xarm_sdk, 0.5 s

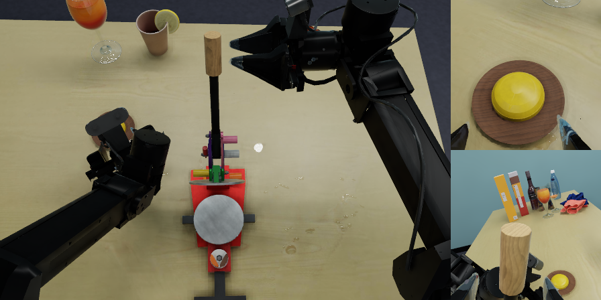R 515 -33 316, -1 100 0, 94 1 -35, 45. L 514 214 40, 73 45 -51, 52 -86 -1, 68. Camera 158 -11 746, 42 0 -91, -1 -100 0
right.set_servo_cartesian([515.1, -32.8, 315.9, -90.7, -69.4, 1.4])
right.set_gripper_position(440)
left.set_servo_cartesian([513.7, 213.9, 40.1, -179.0, -59.4, 30.2])
left.set_gripper_position(656)

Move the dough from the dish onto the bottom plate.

right.set_servo_cartesian([515.0, -32.8, 316.0, -90.6, -69.4, 1.2])
right.set_gripper_position(453)
left.set_servo_cartesian([537.6, 230.3, 26.8, -179.4, -59.4, 25.4])
left.set_gripper_position(673)
